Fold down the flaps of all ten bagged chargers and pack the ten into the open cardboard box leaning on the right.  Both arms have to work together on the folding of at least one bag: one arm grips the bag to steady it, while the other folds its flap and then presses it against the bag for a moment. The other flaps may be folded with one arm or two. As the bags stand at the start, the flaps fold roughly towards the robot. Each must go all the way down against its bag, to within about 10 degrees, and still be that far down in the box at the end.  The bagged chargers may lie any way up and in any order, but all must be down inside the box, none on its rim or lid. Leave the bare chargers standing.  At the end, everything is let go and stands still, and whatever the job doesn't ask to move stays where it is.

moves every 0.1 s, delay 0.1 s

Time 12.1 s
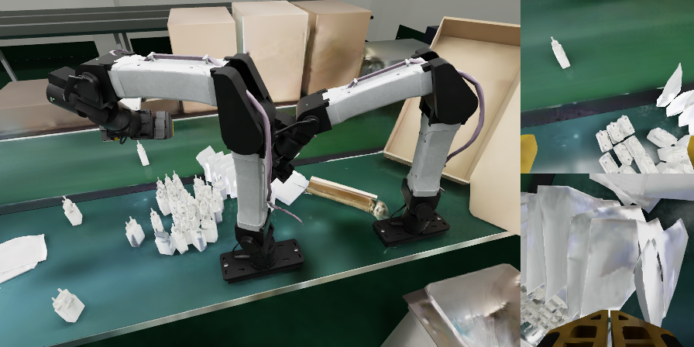C541 R501625388463589527575546452000 L427590396495566575600499508094

R518515494499501497500
R517515494499501497500
R514514496
R512515498499502498500
R511514499499502497500
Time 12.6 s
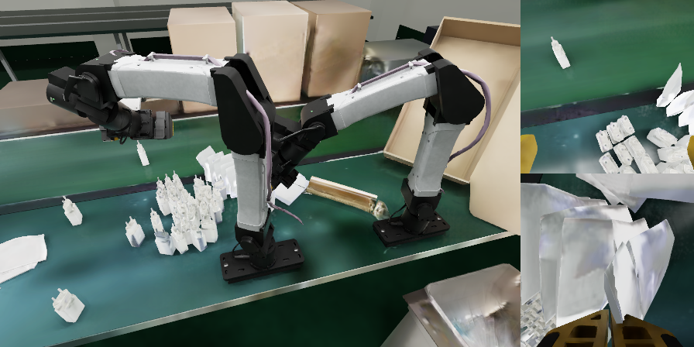C541 R503628386462589527575546453000 L427590396495566575600499508094

R511514499499502496500
R510513500499502496526
R510514500499502496526
R509518500499502496516
R508521501499501496500
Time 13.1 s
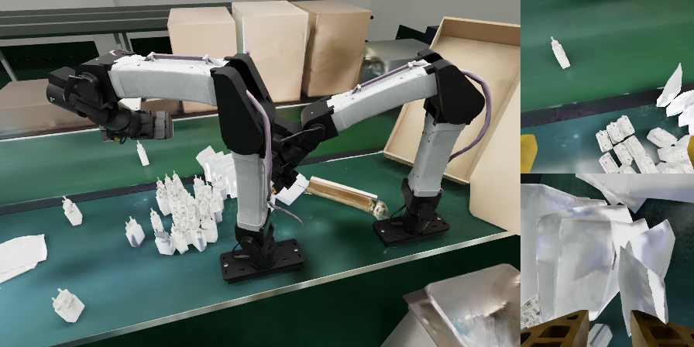C541 R503628386462588527575547453025 L427590396495566575600499508094

R510522501499501496500
R513525500498502493500
R515527499497502492500
R514526499497502492500
R515528498495502489493
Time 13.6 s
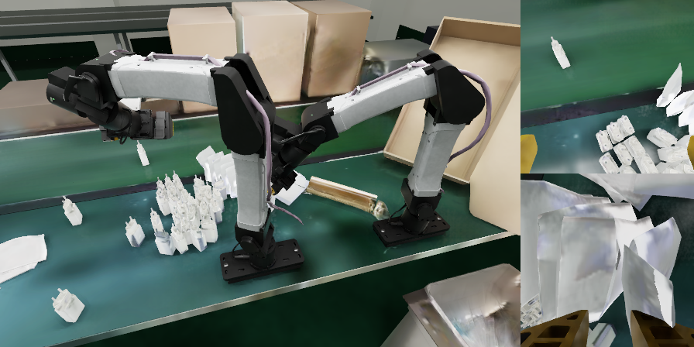C541 R502629386460588527574548453025 L427590396495566575600499508094

R517530497493501486493
R514527497493501488500
R508519497494501492500
R504512498496502496500
R503510499496502497500
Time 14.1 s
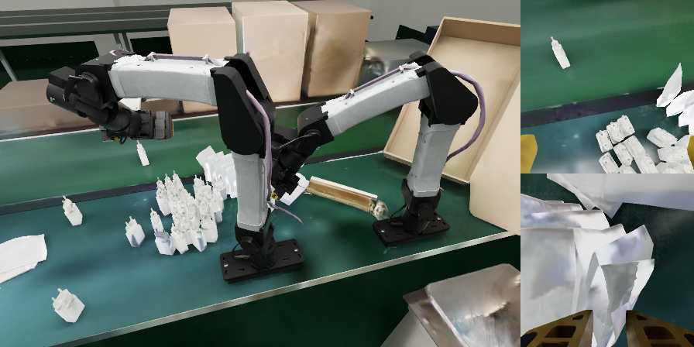C541 R506633385468592524579540453019 L427590396495566575600499508094

R504511499496502497500
R504511499496502496500
R504510500497502497500
R502507501
R502503501
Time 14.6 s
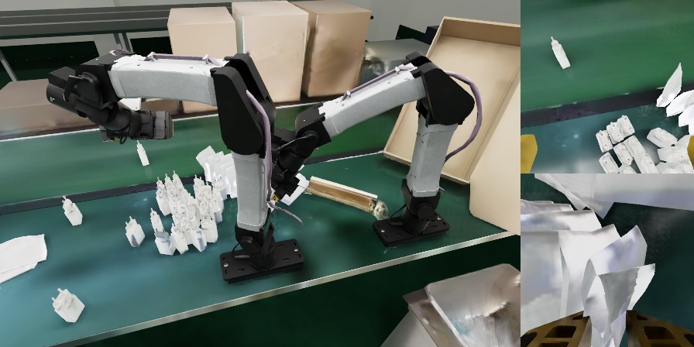C541 R506635384471593522579537451019 L427590396495566575600499508094

R501502500
R501502500
R501502500
hold
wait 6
R501501500500499500481
